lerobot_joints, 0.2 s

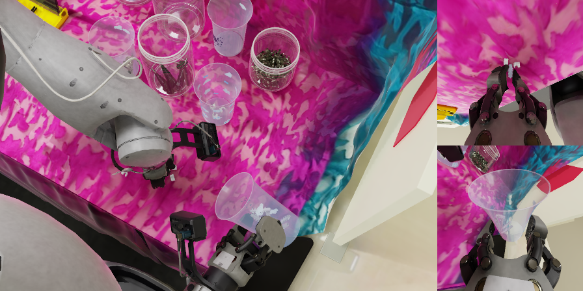R joints -106 -56 41 -108 -146 50 45, 300 -176 115, 99 -11 -12, 3 -61 79, 69. L joints 1 -81 38 -88 -13 26 -44, 308 43 13, 0 0 -100, -77 -64 0, 7. Camera 136 -182 946, 28 15 -95, 48 -88 0
{"right_j1.pos": -105.9, "right_j2.pos": -55.6, "right_j3.pos": 41.0, "right_j4.pos": -108.1, "right_j5.pos": -145.7, "right_j6.pos": 50.4, "right_j7.pos": 45.3, "right_grip.pos": 57, "left_j1.pos": 1.2, "left_j2.pos": -80.8, "left_j3.pos": 37.6, "left_j4.pos": -87.9, "left_j5.pos": -13.0, "left_j6.pos": 25.9, "left_j7.pos": -43.5, "left_grip.pos": 6}

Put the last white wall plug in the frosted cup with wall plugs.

{"right_j1.pos": -105.9, "right_j2.pos": -55.6, "right_j3.pos": 41.0, "right_j4.pos": -108.1, "right_j5.pos": -145.7, "right_j6.pos": 50.4, "right_j7.pos": 45.3, "right_grip.pos": 24, "left_j1.pos": 1.3, "left_j2.pos": -80.6, "left_j3.pos": 37.5, "left_j4.pos": -88.1, "left_j5.pos": -13.0, "left_j6.pos": 25.9, "left_j7.pos": -43.1, "left_grip.pos": 0}
